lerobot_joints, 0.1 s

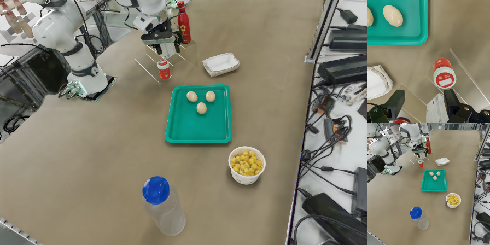R joints 7 -15 8 -150 24 133 67, 392 159 179, -6 27 -96, -94 -35 -5, 64. Camera 880 -597 728, -35 55 -76, 90 41 -12
{"j1.pos": 6.7, "j2.pos": -14.8, "j3.pos": 7.6, "j4.pos": -149.6, "j5.pos": 24.1, "j6.pos": 133.1, "j7.pos": 67.2, "grip.pos": 99}

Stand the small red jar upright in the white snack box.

{"j1.pos": 5.7, "j2.pos": -18.1, "j3.pos": 7.8, "j4.pos": -152.4, "j5.pos": 23.0, "j6.pos": 132.1, "j7.pos": 70.0, "grip.pos": 99}
